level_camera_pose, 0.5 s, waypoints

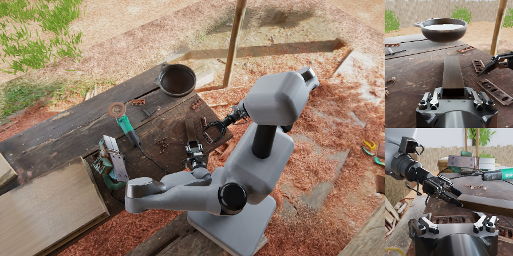R 93 1211 657, -79 24 -57, -58 0 81, 87. L 7 1216 637, -14 40 90, 99 0 15, 46. Camera 1228, 0 86 51, 100 -1 0
R523803414421524443442500581087 L502804409486540590599500515046

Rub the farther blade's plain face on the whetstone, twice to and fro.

R524798414421524443442500581088 L502804409486540590599500515000
